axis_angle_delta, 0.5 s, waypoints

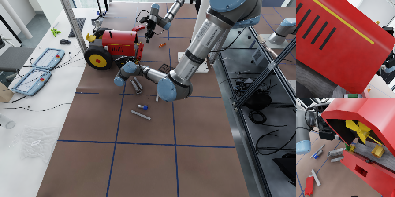R 424 -60 182, 21 79 -57, 57 -58 -58, 1. L 548 129 151, -19 -97 -15, -82 7 57, 17. Camera 375 1114 1009, 2 -56 -83, -100 -3 0

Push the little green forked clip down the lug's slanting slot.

right position: 0.0 0.0 0.0; gripper: 0.0
left position: -0.6 0.0 -0.8; rotation: -0.23 0.27 -0.94 0.1; gripper: 0.0
